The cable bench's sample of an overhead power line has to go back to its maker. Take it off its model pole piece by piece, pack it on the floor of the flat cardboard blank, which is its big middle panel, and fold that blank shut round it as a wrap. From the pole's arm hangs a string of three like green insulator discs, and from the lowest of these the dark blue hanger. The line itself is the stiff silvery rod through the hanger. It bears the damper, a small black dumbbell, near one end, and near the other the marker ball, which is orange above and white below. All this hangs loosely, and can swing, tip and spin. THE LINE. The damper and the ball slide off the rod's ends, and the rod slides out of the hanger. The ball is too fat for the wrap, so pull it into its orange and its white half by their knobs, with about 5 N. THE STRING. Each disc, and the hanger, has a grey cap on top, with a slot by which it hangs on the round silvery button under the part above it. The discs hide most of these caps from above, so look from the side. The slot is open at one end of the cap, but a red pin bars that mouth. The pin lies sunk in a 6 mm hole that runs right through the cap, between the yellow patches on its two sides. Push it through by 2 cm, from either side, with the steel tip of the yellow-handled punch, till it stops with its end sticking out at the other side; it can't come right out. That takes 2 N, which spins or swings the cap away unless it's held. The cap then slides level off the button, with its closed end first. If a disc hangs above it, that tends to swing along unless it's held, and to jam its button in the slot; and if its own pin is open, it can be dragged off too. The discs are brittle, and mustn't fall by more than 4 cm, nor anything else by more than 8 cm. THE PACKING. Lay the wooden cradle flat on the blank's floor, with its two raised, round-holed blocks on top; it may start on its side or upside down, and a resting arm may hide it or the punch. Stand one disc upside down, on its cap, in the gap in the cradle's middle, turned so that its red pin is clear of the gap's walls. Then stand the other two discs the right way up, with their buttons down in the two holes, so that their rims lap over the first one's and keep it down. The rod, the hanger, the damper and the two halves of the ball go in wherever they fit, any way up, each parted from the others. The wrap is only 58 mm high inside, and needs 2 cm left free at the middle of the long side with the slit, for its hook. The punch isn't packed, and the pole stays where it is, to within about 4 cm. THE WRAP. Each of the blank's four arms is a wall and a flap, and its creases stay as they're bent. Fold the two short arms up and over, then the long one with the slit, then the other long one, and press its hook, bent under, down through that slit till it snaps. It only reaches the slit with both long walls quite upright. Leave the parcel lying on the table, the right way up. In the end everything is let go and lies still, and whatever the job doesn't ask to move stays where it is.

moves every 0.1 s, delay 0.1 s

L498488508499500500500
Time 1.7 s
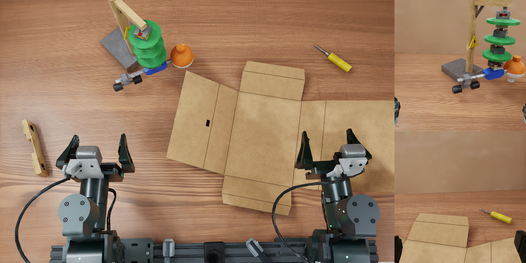C571 R561676313496501600600503504095 L437676311498507600600500502094

L495475517498499500500
L484483511491497498500
L475489500488495497500
L471498490487495496500
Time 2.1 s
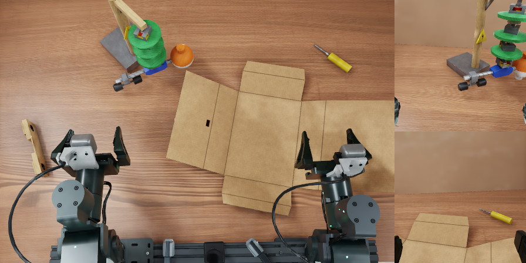C571 R561676313496501600600503504095 L432677314493518598600499508094

L473501489487497496500
L485495494492501498500
L487496495492503499500
L482499493489502498500
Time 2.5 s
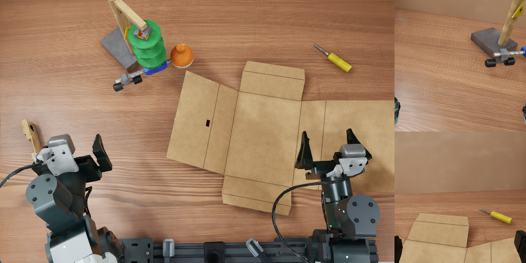C571 R561676313496501600600503504095 L421682309484537592598495519094

L484497495492501499500
L482497496491501500500
L477500494489500500500
L479498496491500501500
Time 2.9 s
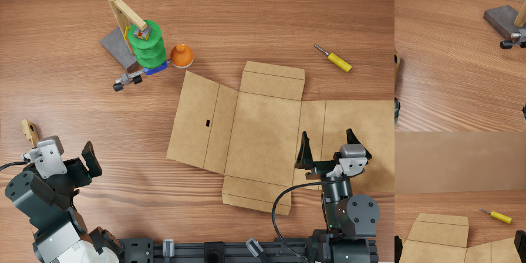C571 R561676313496501600600503504095 L414688305483552584597493524094

L477499496491500501494
L473500494489499501494
L475498496491499501500
L473501495489498502494
